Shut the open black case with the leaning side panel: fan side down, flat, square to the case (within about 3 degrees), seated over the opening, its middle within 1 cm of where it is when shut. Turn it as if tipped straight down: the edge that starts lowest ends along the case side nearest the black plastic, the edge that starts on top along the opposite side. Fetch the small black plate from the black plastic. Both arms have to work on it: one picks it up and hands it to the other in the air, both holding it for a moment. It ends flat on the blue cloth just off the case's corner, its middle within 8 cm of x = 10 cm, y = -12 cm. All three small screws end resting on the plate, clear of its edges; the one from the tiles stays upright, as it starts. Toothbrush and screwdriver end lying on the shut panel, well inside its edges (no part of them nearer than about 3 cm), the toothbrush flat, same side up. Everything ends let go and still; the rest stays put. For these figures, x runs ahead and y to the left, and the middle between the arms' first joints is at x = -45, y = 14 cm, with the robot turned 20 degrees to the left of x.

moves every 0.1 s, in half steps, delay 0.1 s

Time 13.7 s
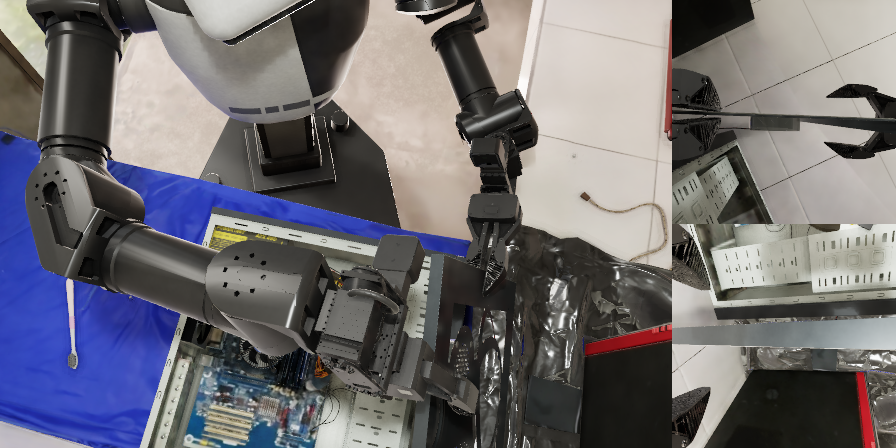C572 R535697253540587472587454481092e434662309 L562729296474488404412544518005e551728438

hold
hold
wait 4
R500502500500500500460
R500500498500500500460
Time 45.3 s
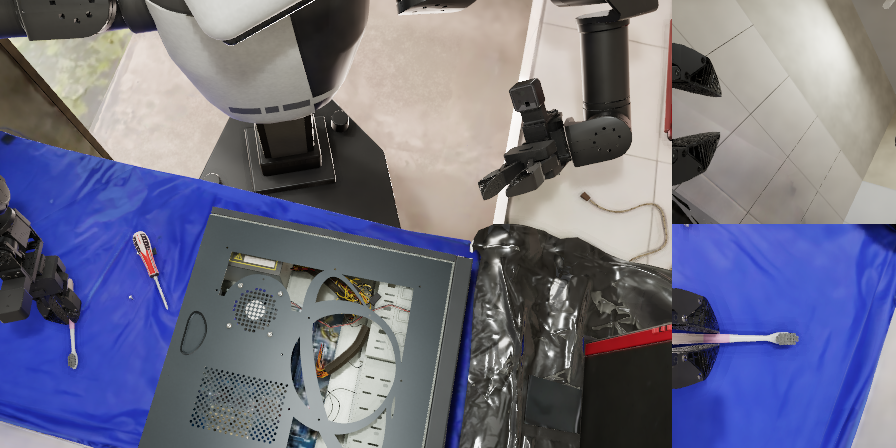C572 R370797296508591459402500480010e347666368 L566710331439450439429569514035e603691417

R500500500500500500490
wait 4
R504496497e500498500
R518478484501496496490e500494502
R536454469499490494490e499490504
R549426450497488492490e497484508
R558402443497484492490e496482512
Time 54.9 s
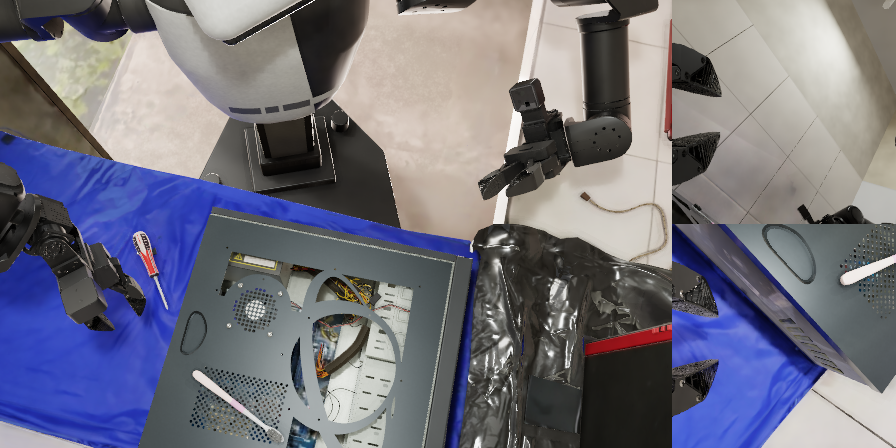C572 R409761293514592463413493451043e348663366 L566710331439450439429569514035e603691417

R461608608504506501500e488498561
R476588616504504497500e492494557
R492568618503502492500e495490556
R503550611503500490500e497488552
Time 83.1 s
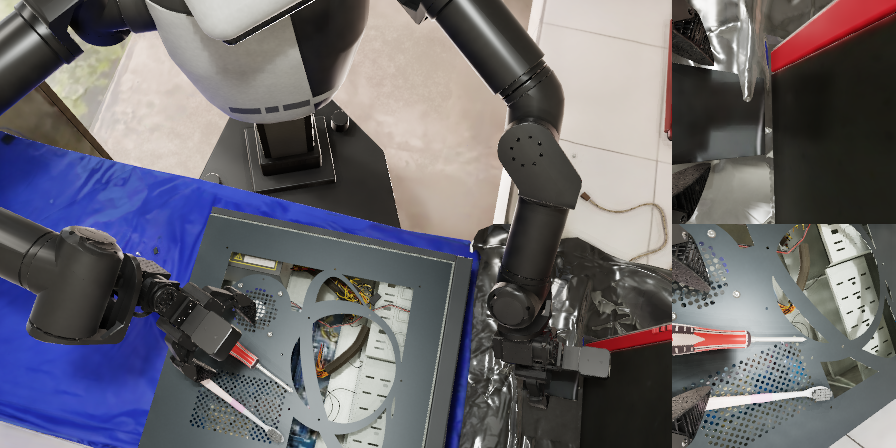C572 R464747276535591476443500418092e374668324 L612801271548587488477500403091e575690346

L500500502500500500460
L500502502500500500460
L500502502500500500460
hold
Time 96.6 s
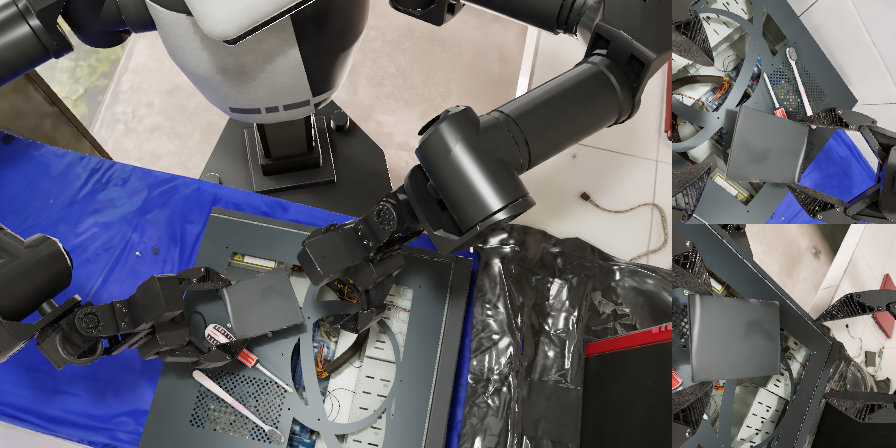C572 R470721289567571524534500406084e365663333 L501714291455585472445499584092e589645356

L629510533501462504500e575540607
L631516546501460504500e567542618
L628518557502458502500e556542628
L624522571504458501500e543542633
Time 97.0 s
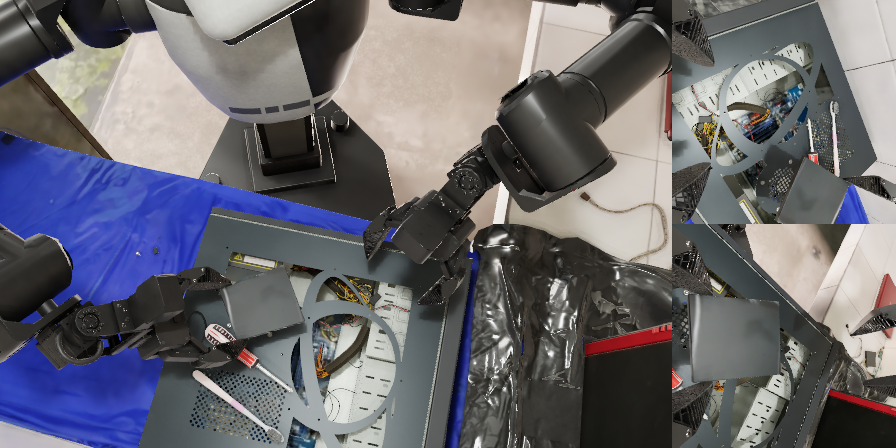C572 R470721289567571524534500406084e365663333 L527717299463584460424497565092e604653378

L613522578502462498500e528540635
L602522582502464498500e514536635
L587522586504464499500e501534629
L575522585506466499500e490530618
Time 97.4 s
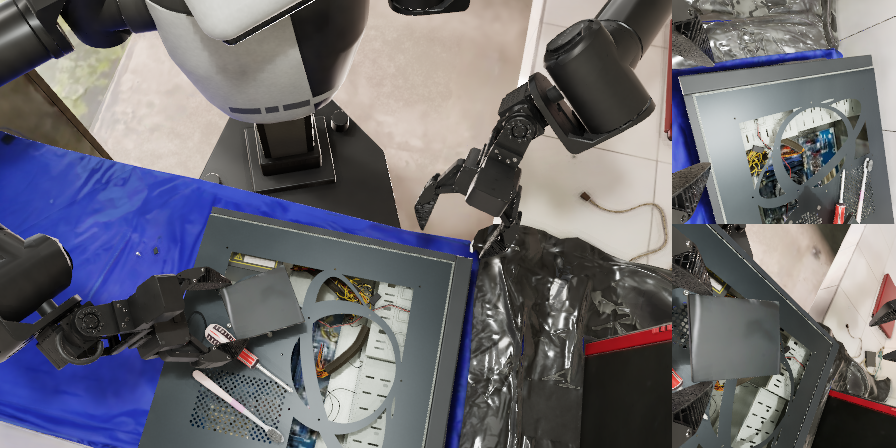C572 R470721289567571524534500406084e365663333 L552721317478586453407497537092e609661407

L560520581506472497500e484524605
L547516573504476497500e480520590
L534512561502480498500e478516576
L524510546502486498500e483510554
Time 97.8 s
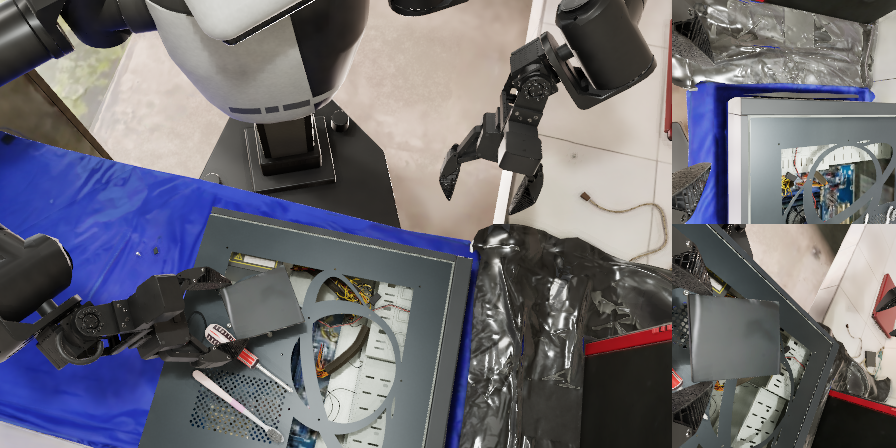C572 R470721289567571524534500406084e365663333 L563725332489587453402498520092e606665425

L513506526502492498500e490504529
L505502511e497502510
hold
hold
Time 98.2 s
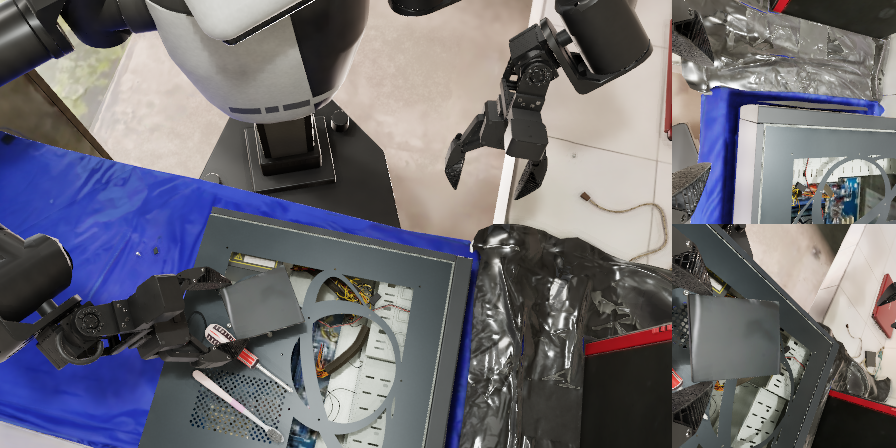C572 R470721289567571524534500406084e365663333 L564725335491588453401499517092e604667431

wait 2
L508508497500494502500e497502506
L538528487501478510500e491508519
L581560481502456518500e483514536
L630596493503436521500e473518553
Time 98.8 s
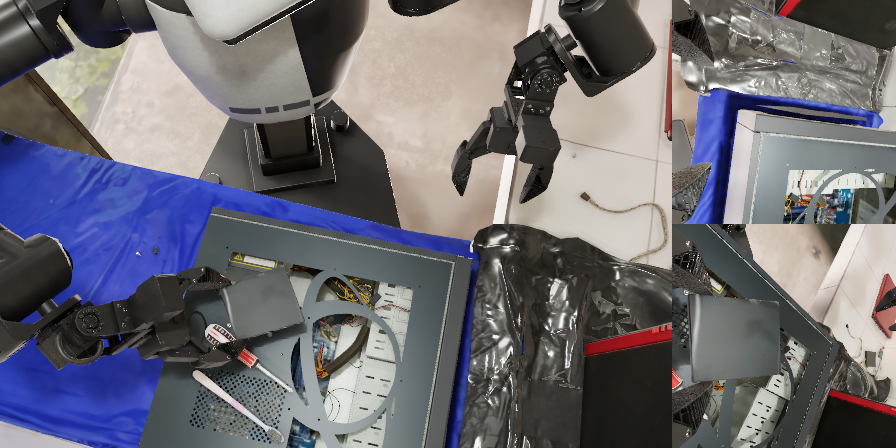C572 R470721289567571524534500406084e365663333 L570729332492587452400494506092e603668434

L668634528504424517500e463518566
L693664578507420511500e454516575
L693682639510424503500e446514575
L676682691513432496500e442510573
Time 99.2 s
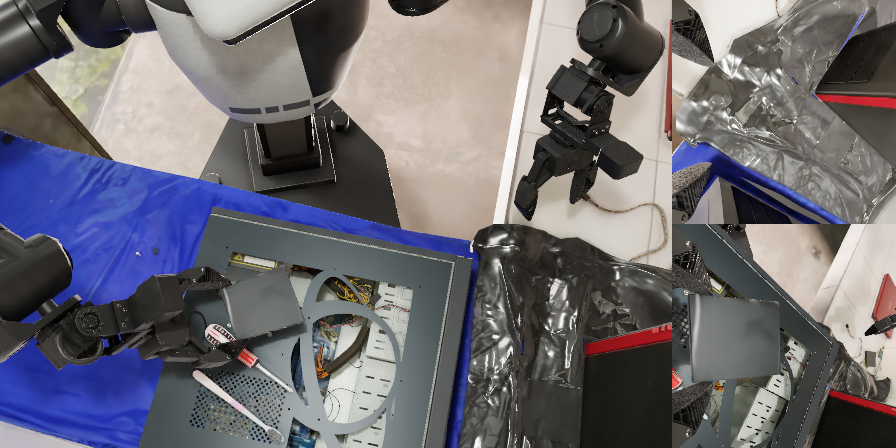C572 R470721289567571524534500406084e365663333 L606756340511587452412486455092e595671446

L638666722515444492500e441506567
L596634721515458490500e444502555
L554596685515472492500e456500543
L523556618511486495500e473498525
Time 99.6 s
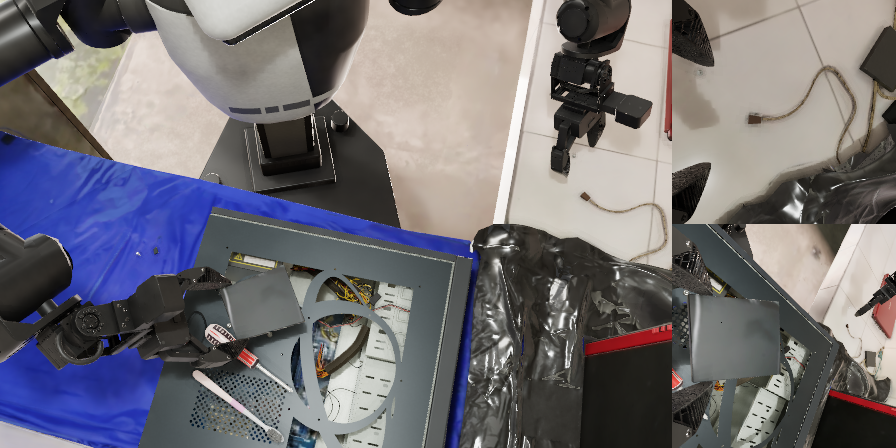C572 R470721289567571524534500406084e365663333 L633786380532589467433497426092e584672459

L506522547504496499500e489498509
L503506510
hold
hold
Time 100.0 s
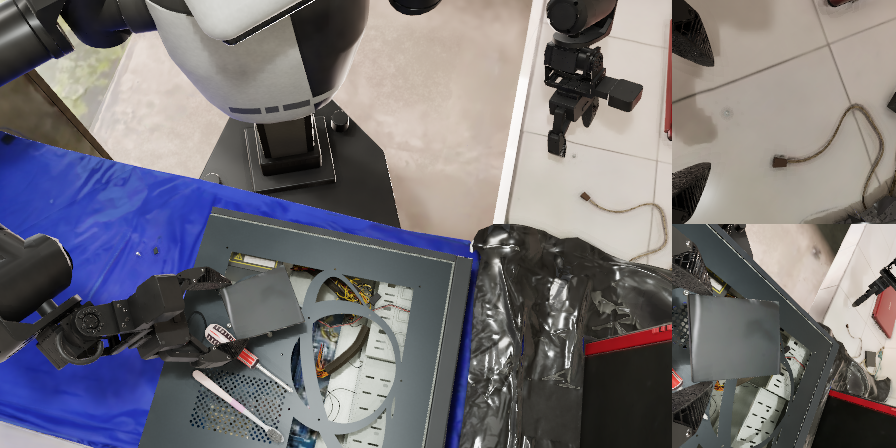C572 R470721289567571524534500406084e365663333 L635791391534590471436500423092e582673461

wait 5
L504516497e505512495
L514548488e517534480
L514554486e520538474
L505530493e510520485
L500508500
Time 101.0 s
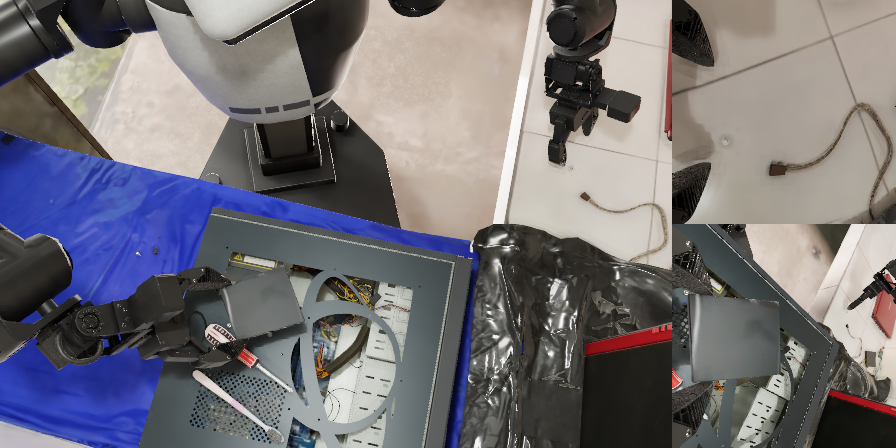C572 R470721289567571524534500406084e365663333 L637798389534589471436500423092e584678458

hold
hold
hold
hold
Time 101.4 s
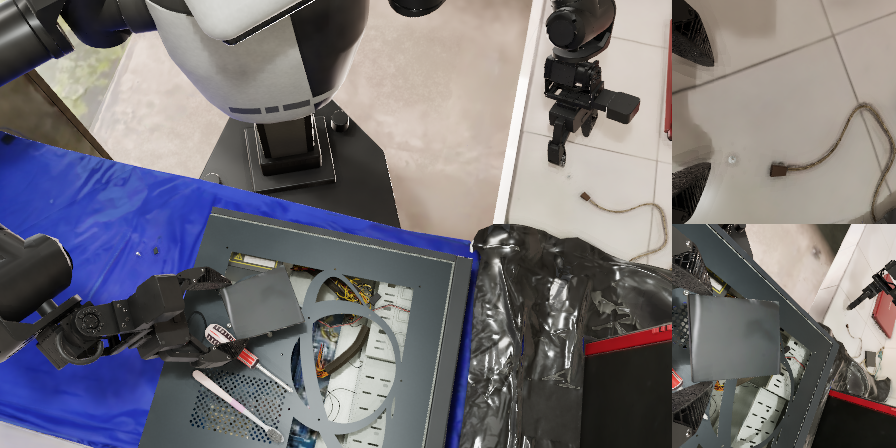C572 R470721289567571524534500406084e365663333 L637798389534589471436500423092e586676457

L493480477498500498500e511484493
L468450435e533454478
L450446423500502502500e540450471
L464472455e523472481
L489494492
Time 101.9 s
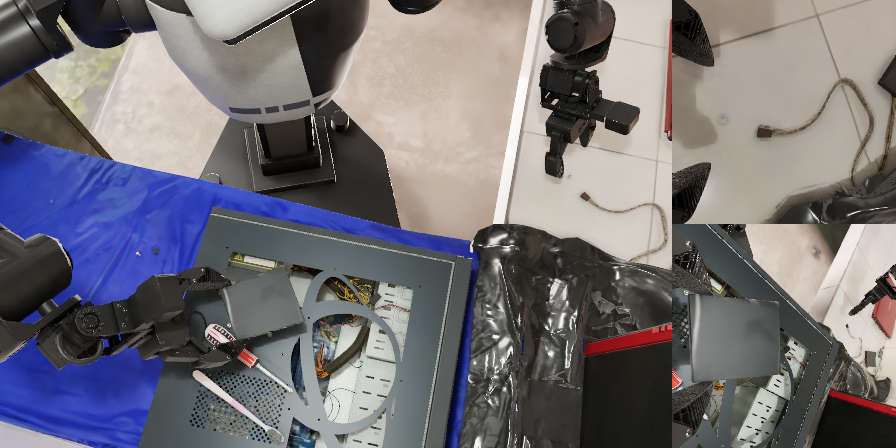C572 R470721289567571524534500406084e365663333 L631790378534589471436499423092e589671454

hold
hold
hold
L503518496e507510491
L510548489e520528472
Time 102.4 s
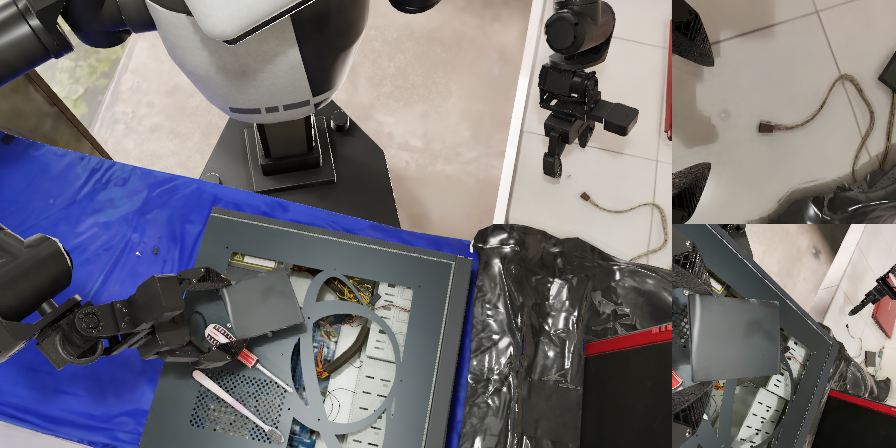C572 R470721289567571524534500406084e365663333 L631792378534589471436500423092e591672452

L513556490e521532466
L507532495e513518481
L502510500
hold
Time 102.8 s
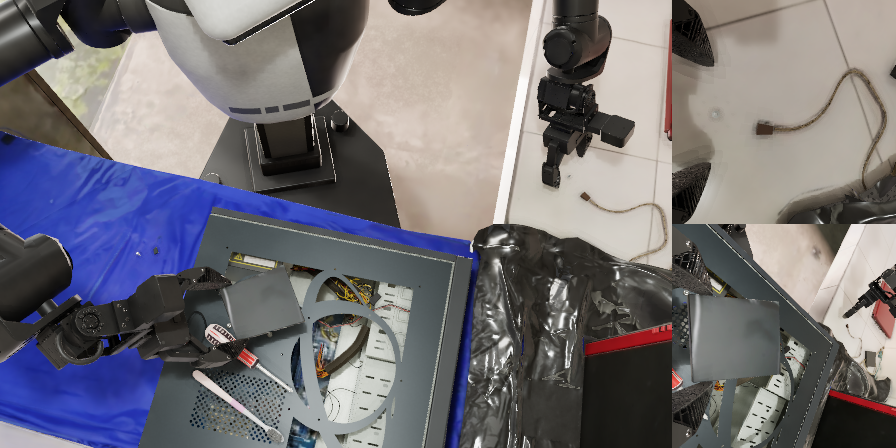C572 R470721289567571524534500406084e365663333 L633798376534589471436500423092e593675449

hold
hold
L500500500500500498460
L500500500500500498460
L498500500500500500460
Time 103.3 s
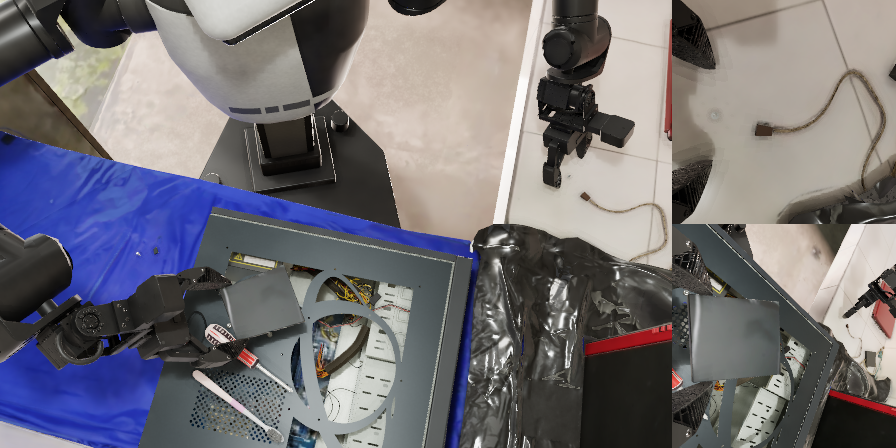C572 R470721289567571524534500406084e365663333 L633798376535589471436500423079e593675449

L500500500500500500460
L500500500500500500460
L500500500500500500460
L498500500500500500468
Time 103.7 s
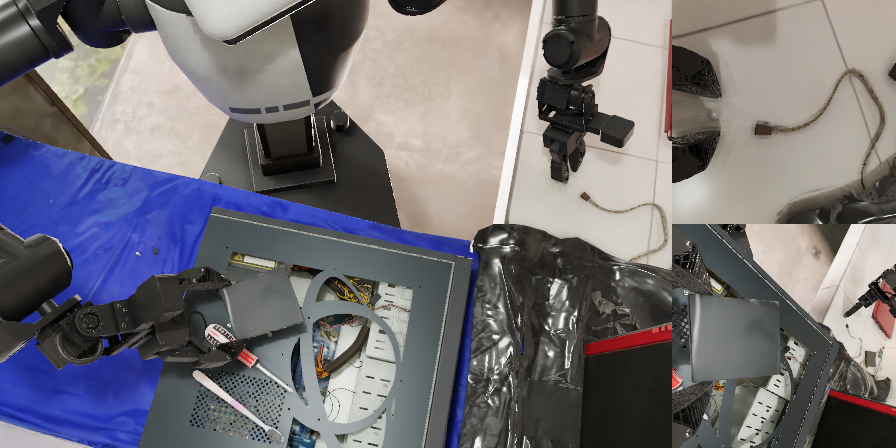C572 R470721289567571524534500406084e365663333 L633798376535589471436500423025e593675449

L496502501500500502483
L496502501500500502495
L498502502502500500495
L498502502502500500495
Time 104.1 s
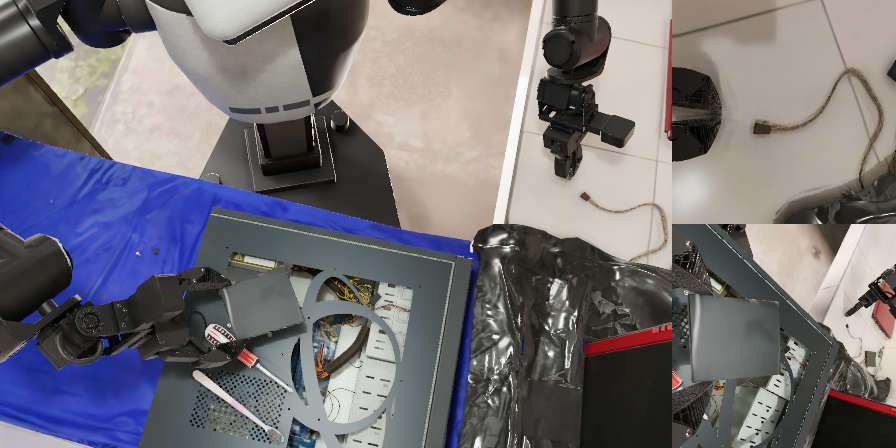C572 R470721289567571524534500406084e365663333 L633798376535589471436500423006e593675449

hold
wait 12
L494494487500500502495e502500498
L477472446497504508495e507498491
L450436390492510511495e517496478
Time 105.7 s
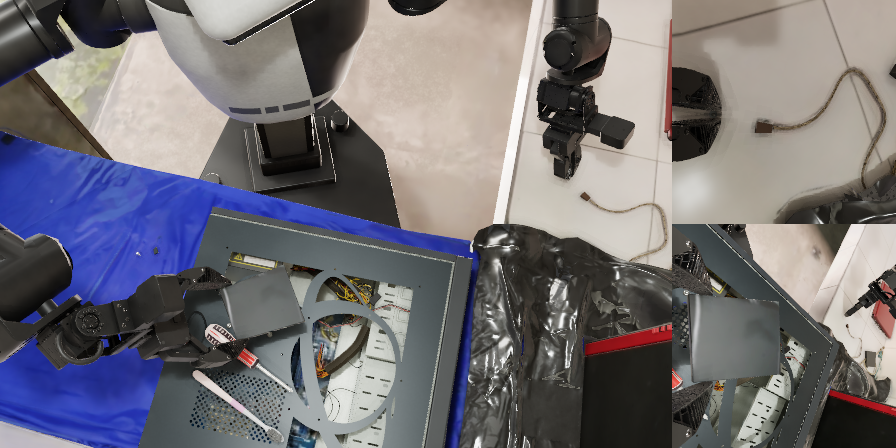C572 R470721289567571524534500406084e365663333 L630797374531591472436498423006e594675447

L429392339488518513495e525492467
L391356320488532515495e528490459
L363324328488544513495e528488455
L341308358489556507495e528484455
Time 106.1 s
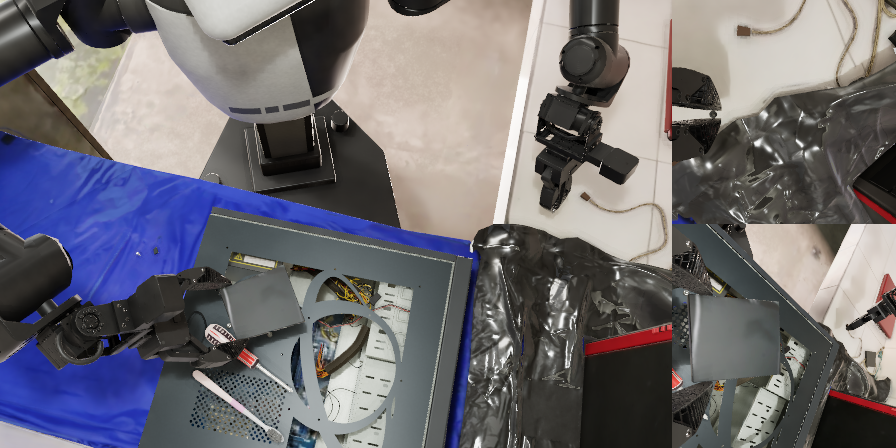C572 R470721289567571524534500406084e365663333 L606772343513592464423486438006e599673441

L338306402488566496495e526480455
L346320447490570487495e522480459
L371346485491566479495e519480462
L400380507491558477495e514482470
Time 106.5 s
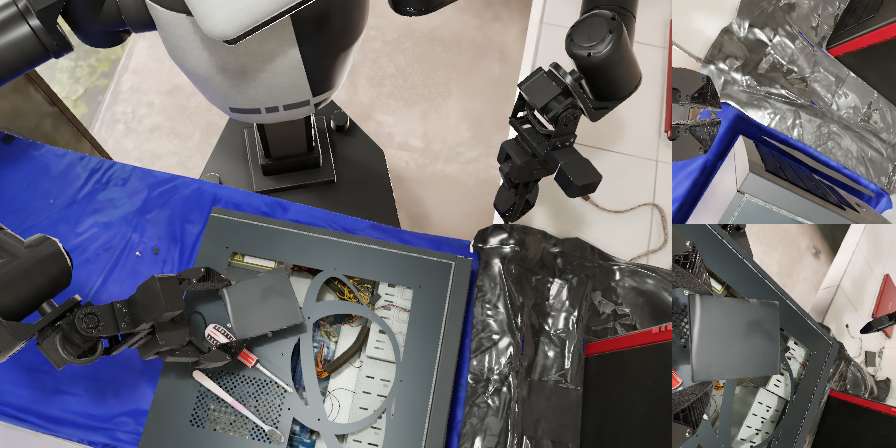C572 R470721289567571524534500406084e365663333 L577741333499591458404488476006e603670433

L433416515491546479495e509486477
L467450508494528485495e506490487
L490476499497510494495e503496492
L501492496
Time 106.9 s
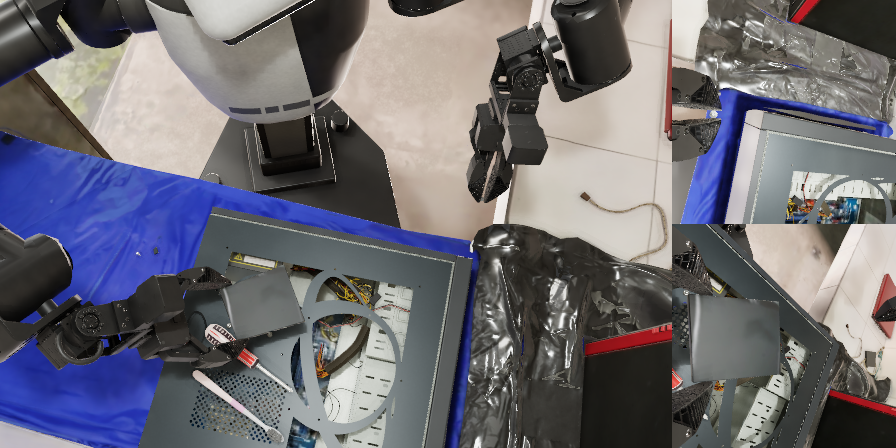C572 R470721289567571524534500406084e365663333 L565726336497590456400499504006e605667429

L503496496
L501498496
L501498496
L503496496
L503498496
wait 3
L499498496e501500496
L492496483498504500495e506496483
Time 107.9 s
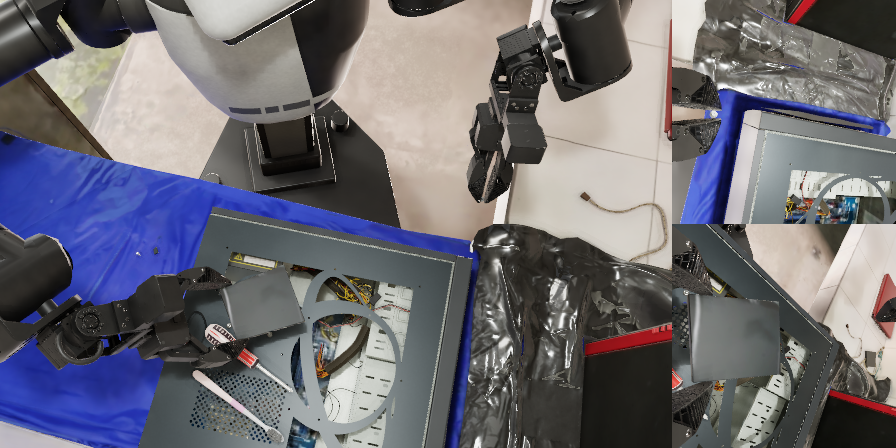C572 R470721289567571524534500406084e365663333 L565726335498589455400500505006e605667427

L482492467498510502495e513490461
L474488452498516502495e518484440
L466484439498522500495e519480420
L453480429498526500495e515474403
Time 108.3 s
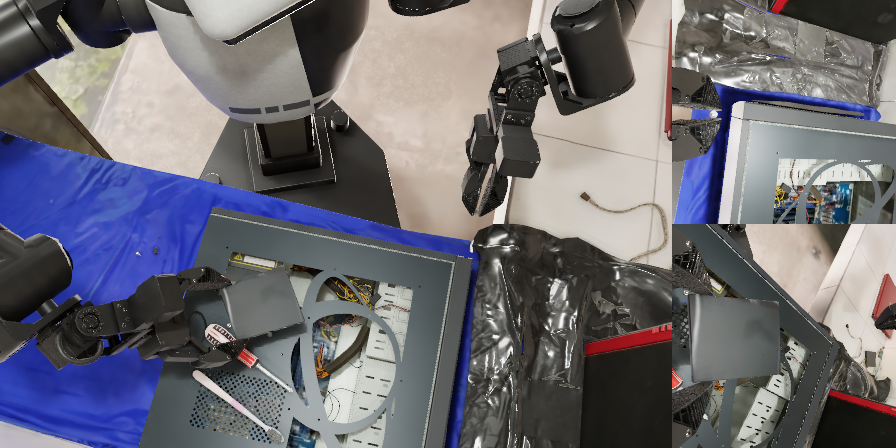C572 R470721289567571524534500406084e365663333 L560724327493589454401499513006e607665419

L438478421498528502495e509468390
L426476418496532501495e500464381
L412474418498534500495e489460373
L399474424500534500495e473458367
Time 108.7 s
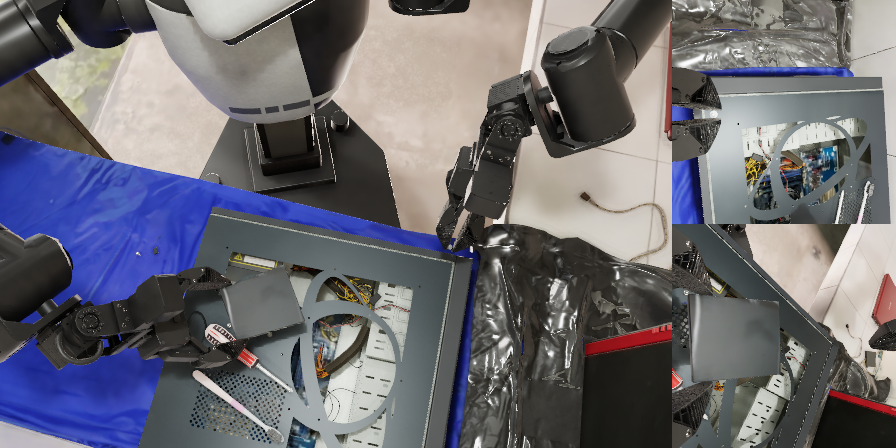C572 R470721289567571524534500406084e365663333 L544718309481587455407499537006e607657393

L386474430498536500495e459456369
L377474439498536498495e446456374
L372478449500536498495e434456378
L370482460501534496495e424458389
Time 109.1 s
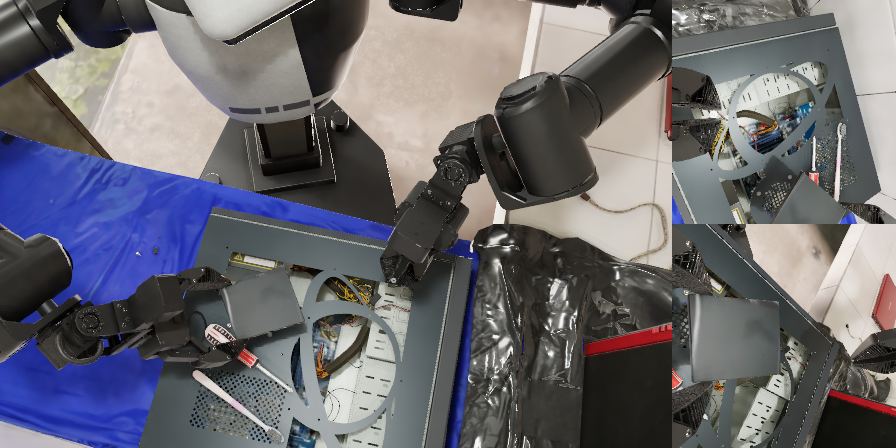C572 R470721289567571524534500406084e365663333 L519713296470587462420499560006e598648367

L372486473501532496495e418460402
L377490486503530496495e416466416
L390494493503526496495e418472431
L403496499503524496495e427476446
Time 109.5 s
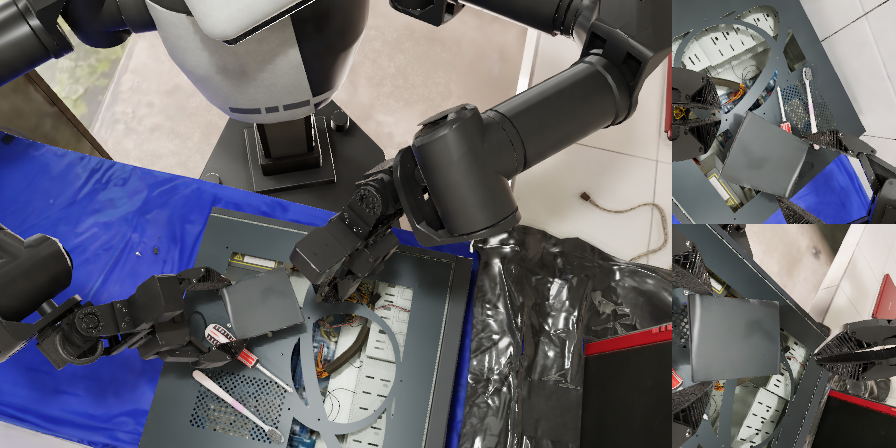C572 R470721289567571524534500406084e365663333 L496711292465588469433500574006e584642351

L421498504503518496495e437480459
L443500504500514498495e453486474
L467500504500508498495e474494486
L490500501e489498494
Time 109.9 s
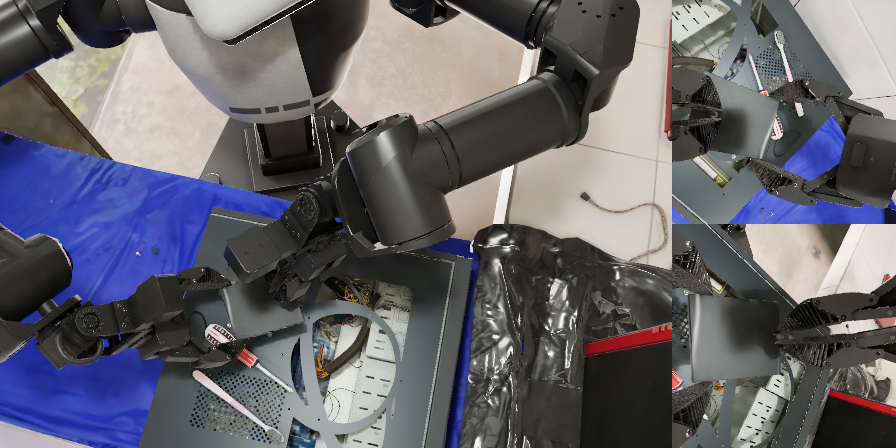C572 R470721289567571524534500406084e365663333 L481711293463589474443500582006e572638343

hold
hold
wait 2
L502514498e504510499
L506540497e508526497
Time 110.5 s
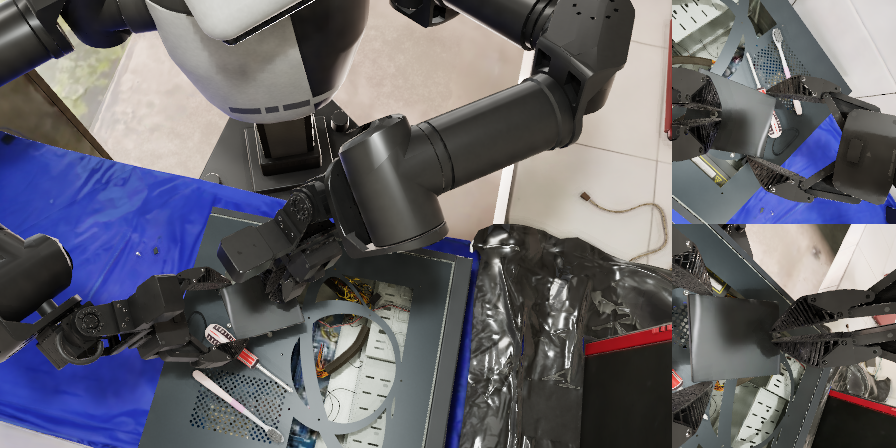C572 R470721289567571524534500406084e365663333 L481711293463589474443500582006e571639342

L508548499e512530498
L505530505e508516499
L499508504
hold
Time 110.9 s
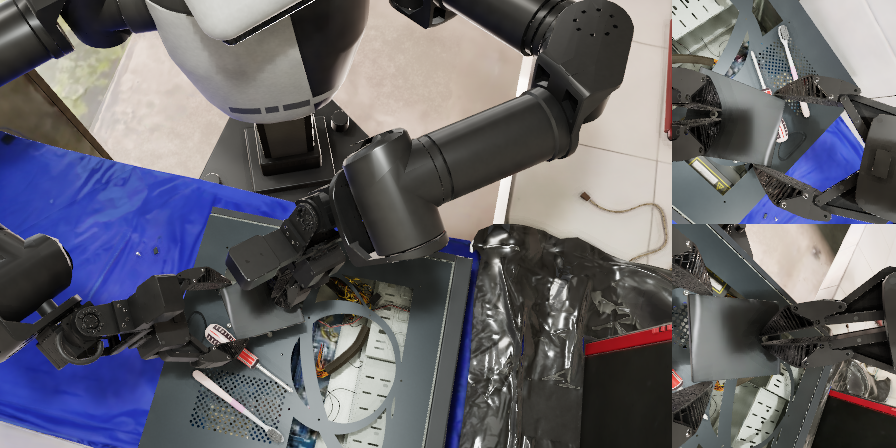C572 R470721289567571524534500406084e365663333 L482717292463589474443500582006e572642342

hold
hold
L500500500500502502540
L500500500500500500540
L500500500500500500540
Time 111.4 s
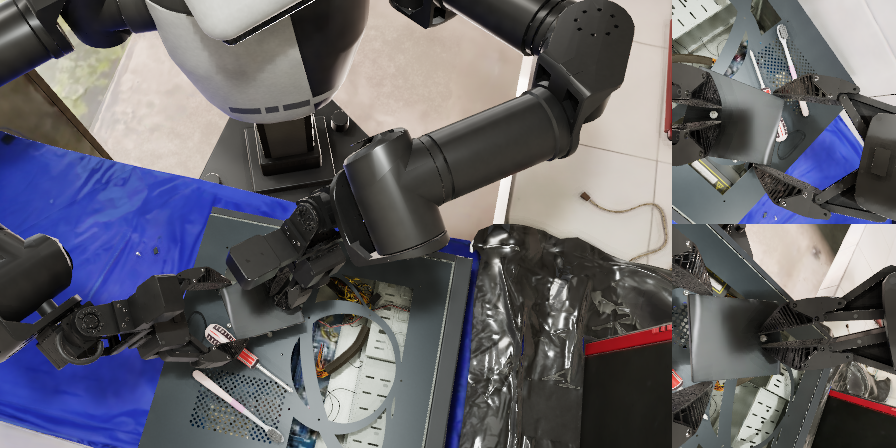C572 R470721289567571524534500406084e365663333 L482717293463589474443500582030e573642342

L498500500500500500540
L500500500500500500540
L500500500500500500539
L500500498500500500525
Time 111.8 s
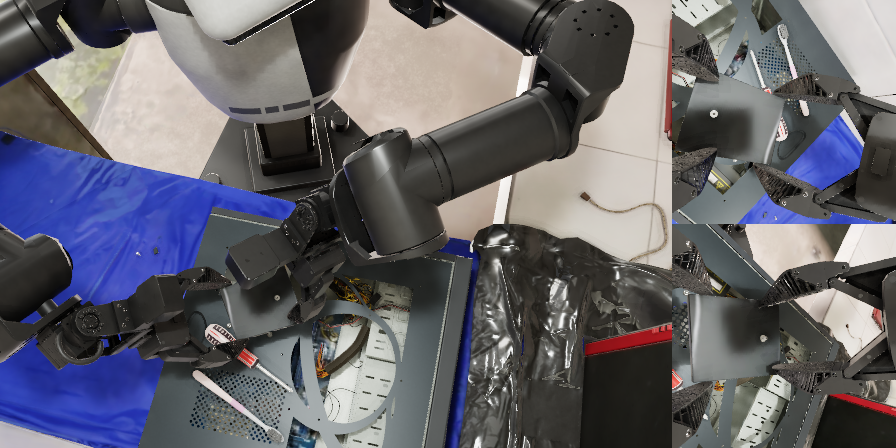C572 R470721289567571524534500406084e365663333 L482717293463589474443500582073e572642342

L500500500500500500513
L500500500500500500505
hold
hold
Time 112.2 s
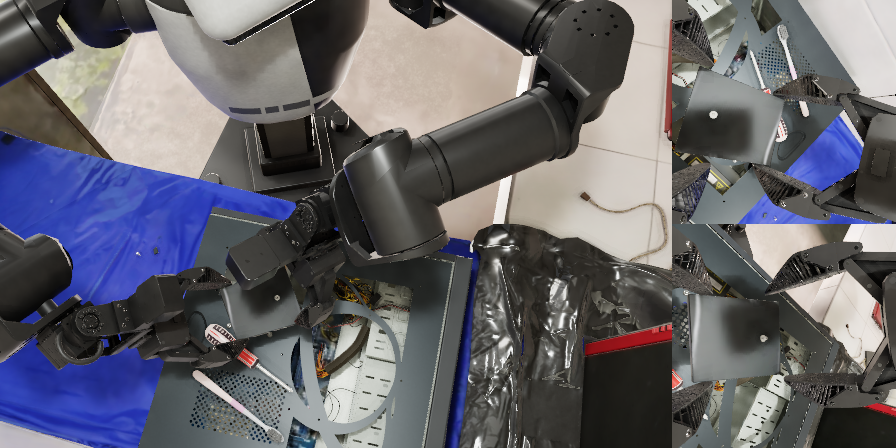C572 R470721289567571524534500406084e365663333 L482717292463589474443500582093e575641344

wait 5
L519484507e515492512
L561442526e547474543
L604396552500498500500e580458581
L619376572e591458605
L607392577e580472608
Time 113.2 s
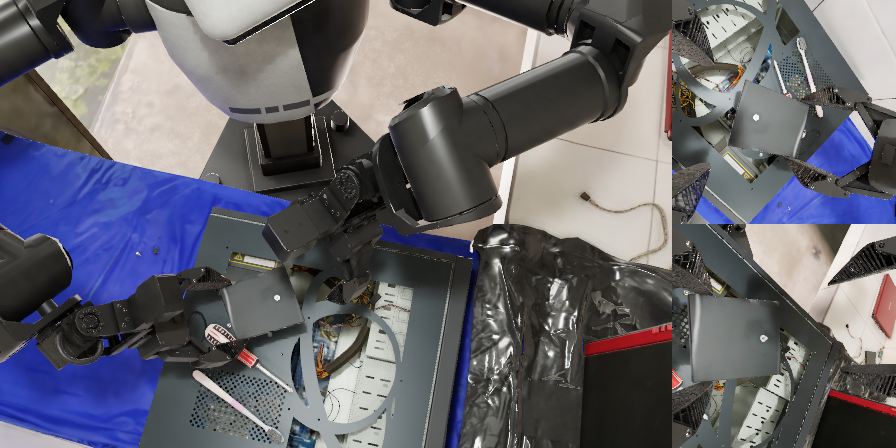C572 R470721289567571524534500406084e365663333 L500701304464590476443499582093e584637354

L569430556496500501500e552486578
L529472522e524496535
L507494505
hold
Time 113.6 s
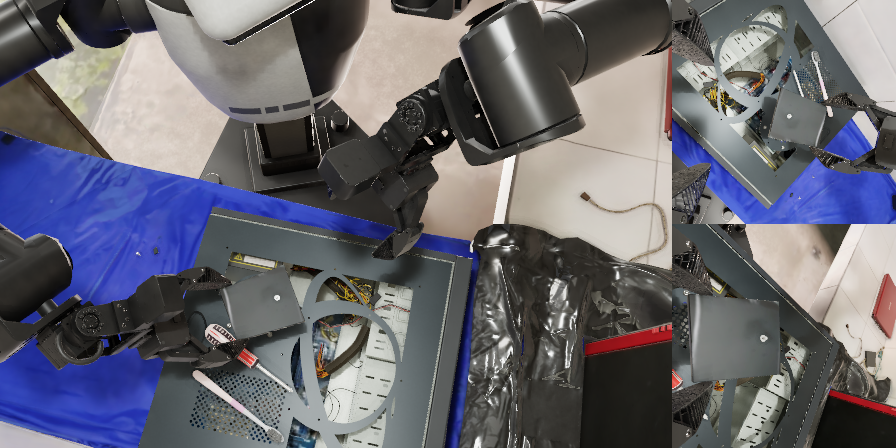C572 R470721289567571524534500406084e365663333 L508692311463589475443500582093e592634365

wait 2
R487504494500504500490e493500507
R449514475502518498490e474502531
R399528454502536498490e451504564
R350542444502550498490e437504594
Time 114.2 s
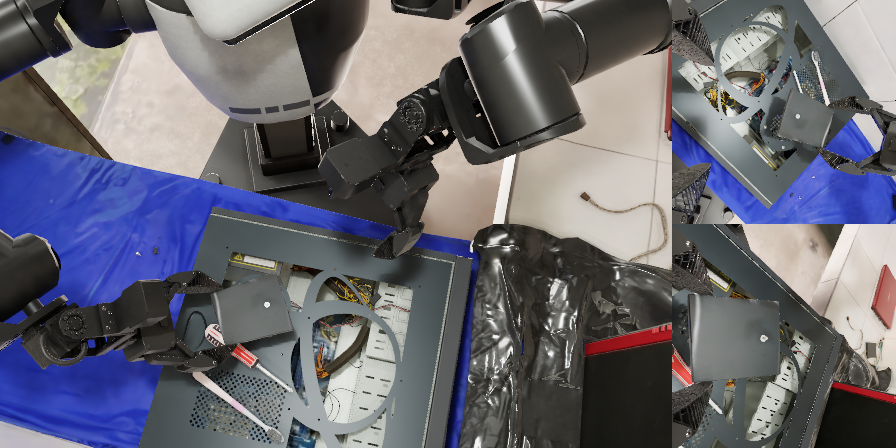C572 R460724284570570515521500402084e360663341 L509692311463589475443500582093e592634365

R317548451502558498490e434502618
R297550467502564500490e442498632
R296546489502562502490e456494631
R316538506502554502490e472492619
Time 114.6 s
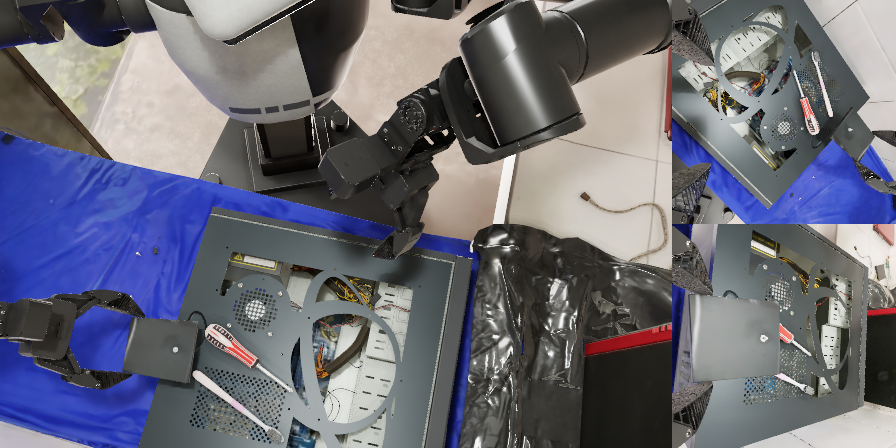C572 R419733276570570484477500403084e349663363 L509692311463589475443500582093e592634365

R355528515500542502490e485494595
R412514512500526502490e494494560
R467504506500510500490e499498522
R496502501
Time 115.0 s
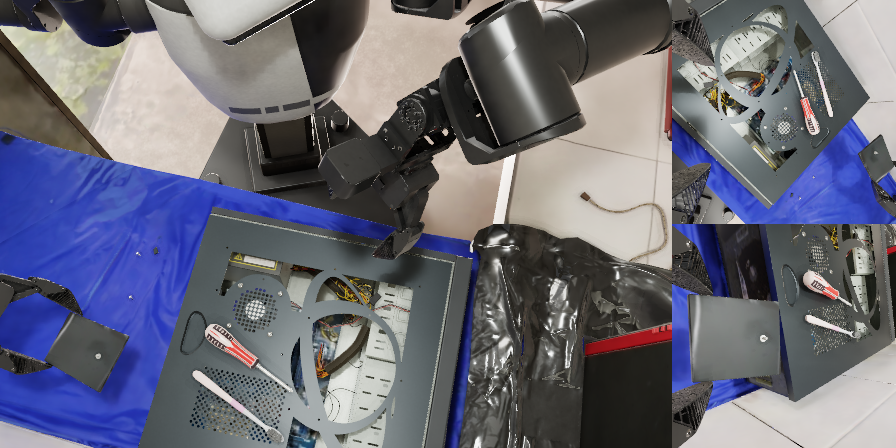C572 R399737279564571471458500409084e346662378 L509692311463589475443500582093e592634365

hold
hold
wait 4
R497506496e501500494
R492528487500502500490e501500480
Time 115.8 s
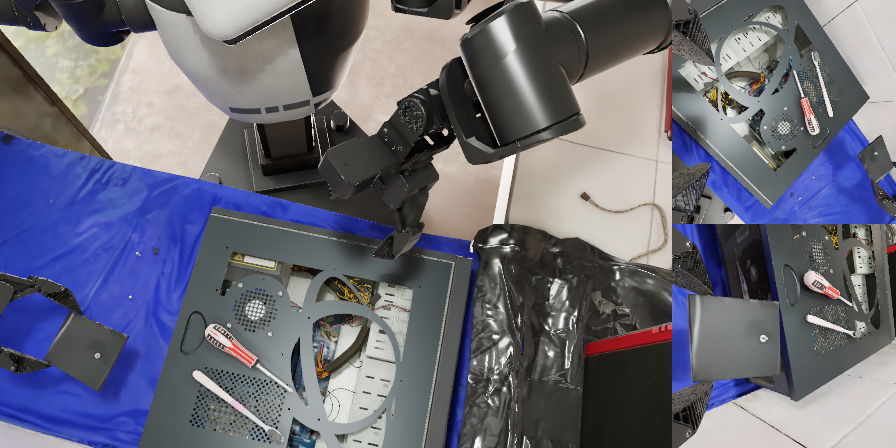C572 R399737278565570470458500409084e346662378 L509692311463589475443500582093e592634365

R487562480504504499490e503502460
R481596479506506499490e507510444
R472622482506510501490e510522437
R467642494506512501490e514534437
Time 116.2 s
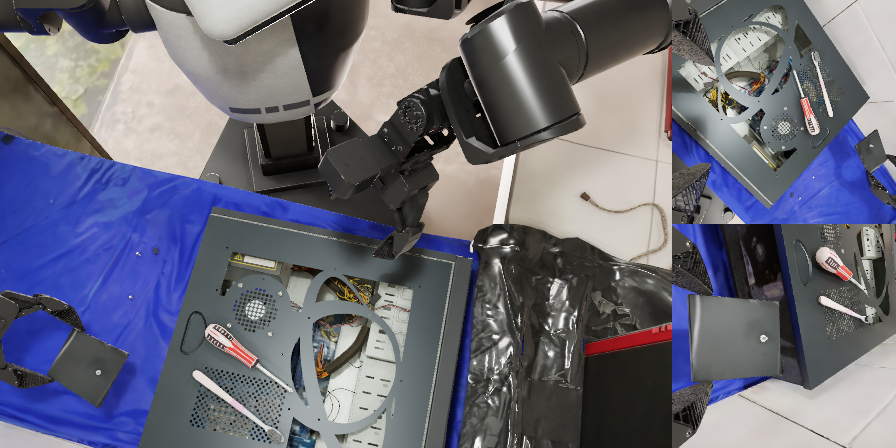C572 R395753272564569467454501411084e348665368 L509692311463589475443500582093e592634365

R463654505506512501490e520548438
R463656519506512503490e523558447
R466646532503510504490e523564463
R468624540503508504490e521562477
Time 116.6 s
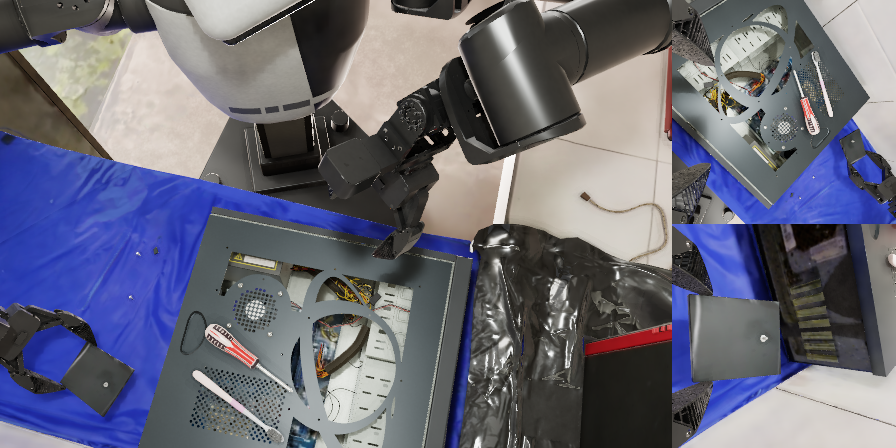C572 R389781272561569461446500416084e351674358 L509692311463589475443500582093e592634365

R475596539504508503490e518550488
R484560526e511532495
R494528513e504514499
R499506504
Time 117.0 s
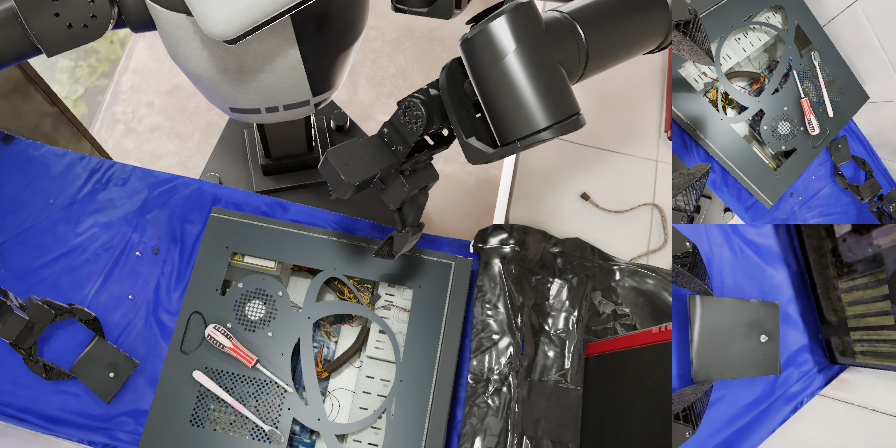C572 R385794277559571460443501418084e354682355 L509692311463589475443500582093e592634365

hold
R502502502
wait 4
R502512502e504508497
R500532500e513528490
R499540504e516532488
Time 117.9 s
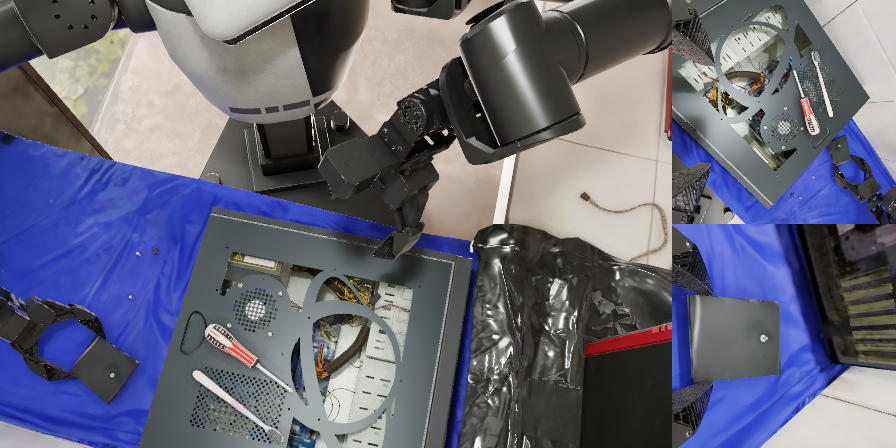C572 R385796277559570460443500417084e355683355 L509692311463589475443500582093e592634365

R499524504e509516493
R497508504
R497504504
R498504502
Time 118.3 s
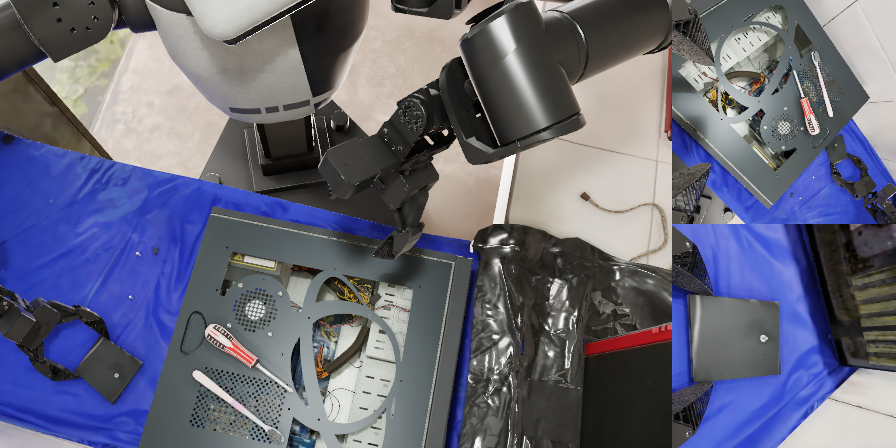C572 R386799277559570460444501417084e357687353 L509692311463589475443500582093e592634365

R498504502
R498504502
R497502504
R498502502
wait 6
R498502502500500502514
R500502502500500502509
R500502502500500500507
R503494496
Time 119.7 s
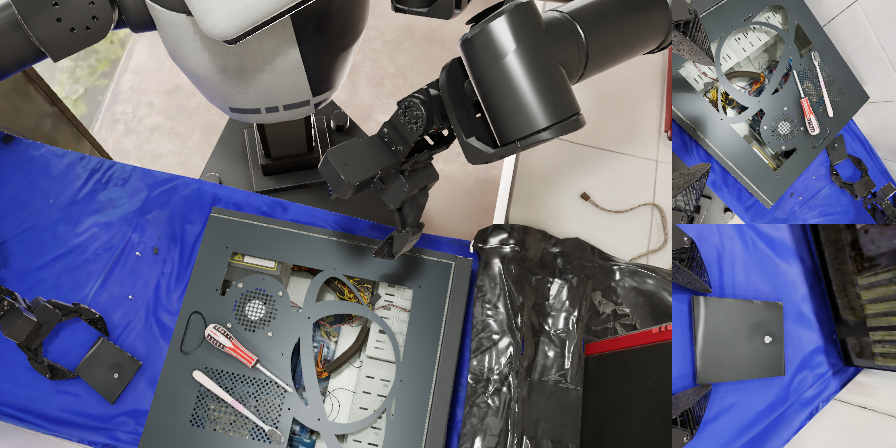C572 R385800278558571461443501418091e356687353 L509692311463589475443500582093e592634365

R503494496
R504496497
R503496496
hold
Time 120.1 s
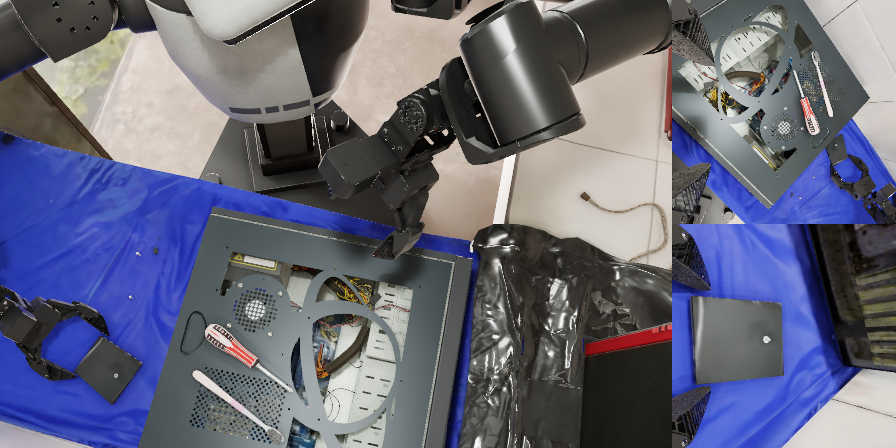C572 R385800277558571460444501417092e356686354 L509692311463589475443500582093e592634365

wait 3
R496484501e491486507
R489456507e477460519
R487446506e475454523
R496468499e488474513
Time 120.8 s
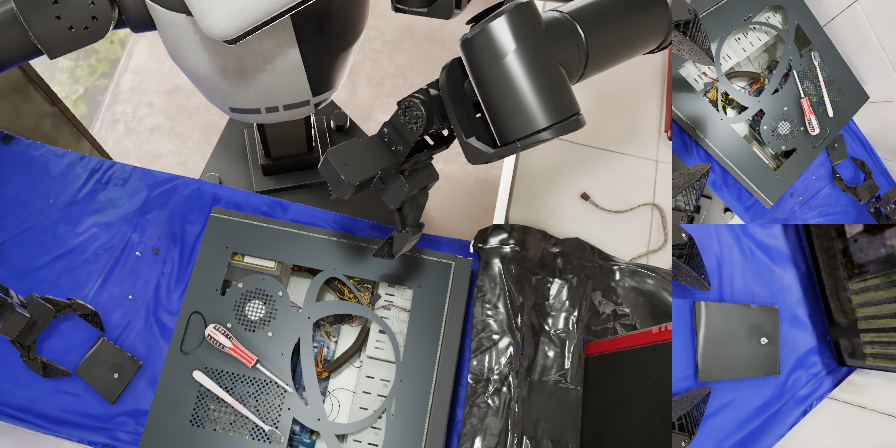C572 R383793279558571460443500418092e354683356 L509692311463589475443500582093e592634365

R504492499
hold
hold
hold
